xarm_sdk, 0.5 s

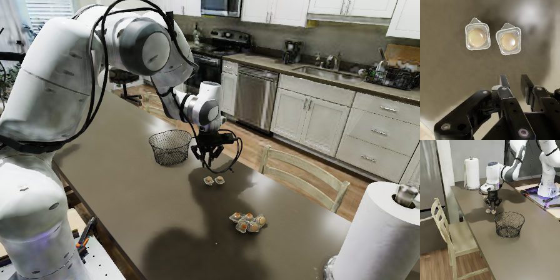R 609 130 69, 0 1 -100, -85 52 1, 22. Camera -17 -489 663, 63 61 -48, 71 -70 4
arm.set_servo_cartesian([608.6, 130.0, 69.3, 179.5, 0.4, -121.6])
arm.set_gripper_position(214)

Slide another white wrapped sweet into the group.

arm.set_servo_cartesian([609.5, 129.8, 68.6, 179.4, 0.0, -121.7])
